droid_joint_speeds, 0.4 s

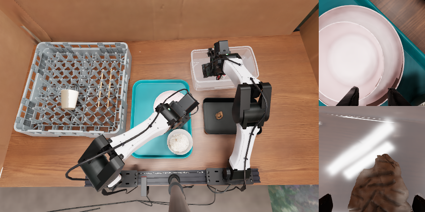R joints 2 133 101 -40 -1 -5, 521 -233 39, 34 2 -94, 13 -99 2, 68. L joints -50 99 71 -40 -11 -1, 274 -38 125, 36 -17 -92, -72 -67 -16, 27. Camera 38 30 914, 32 2 -95, -3 -100 -3

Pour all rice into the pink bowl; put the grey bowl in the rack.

[0.00, -0.09, 0.18, -0.27, -0.01, 0.00, 0.27, -0.02, -0.68, -0.92, 0.72, 0.16, -0.18, 0.70]
